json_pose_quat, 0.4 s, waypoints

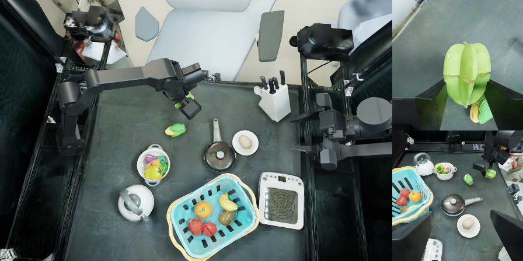R 5 -263 301, 3 81 -58, 100 -3 1, 69. L 176 65 88, 10 -13 -99, -71 -71 2, 39. Camera -202 -8 928, 31 1 -95, 5 -100 0
{"right": {"position": [0.005, -0.263, 0.301], "rotation": [0.316, -0.638, -0.619, -0.331], "gripper": 0.069}, "left": {"position": [0.176, 0.065, 0.088], "rotation": [0.041, 0.921, -0.380, 0.073], "gripper": 0.039}}

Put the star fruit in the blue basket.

{"right": {"rotation": [0.315, -0.637, -0.620, -0.331]}, "left": {"position": [0.063, 0.025, 0.135], "rotation": [0.107, 0.776, -0.612, 0.110], "gripper": 0.033}}
